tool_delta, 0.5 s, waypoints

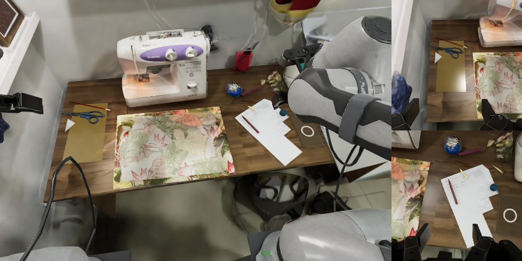R 298 538 458, -4 94 33, 96 -5 26, 66. L -392 425 323, -4 88 48, 99 -1 11, 88. Camera 817, 3 84 55, 100 -3 0

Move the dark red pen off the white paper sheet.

R536490715510467466465
